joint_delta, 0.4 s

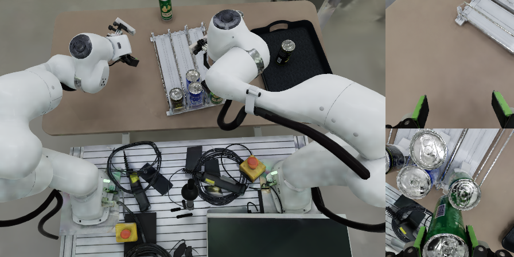R joints 27 -27 18 -138 9 111 4, 275 -111 183, -1 0 -100, 62 -79 0, 53. L joints -20 -17 0 -157 0 171 15, 475 236 100, 46 -17 -87, -54 -83 -12, 83. Camera -203 -13 1120, 33 0 -94, -5 -100 -1

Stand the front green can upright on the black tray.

R508453495550506407510460
